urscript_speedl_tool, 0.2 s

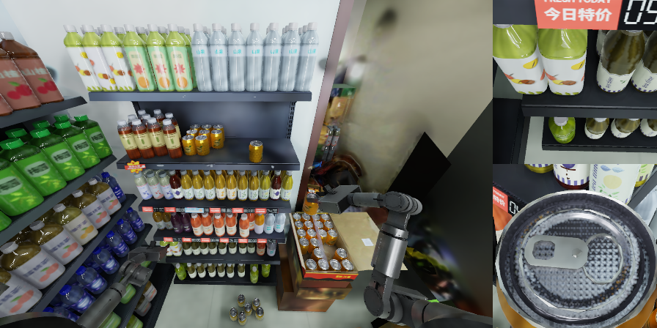R 308 556 555, -47 59 66, 81 1 58, 59. L -539 995 575, 0 68 73, 100 0 1, 96. Base. Camera 450, 0 56 83, 100 1 0

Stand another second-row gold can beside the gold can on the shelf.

speedl(in_tool([0.214, -0.072, -0.069, -0.11, -0.01, 0.05]), a=5) # right
rq_move(209) # right
speedl(in_tool([0.000, 0.000, 0.000, 0.00, 0.00, 0.00]), a=5) # left
rq_move(0) # left
set_base([0.000, 0.000, 0.00])
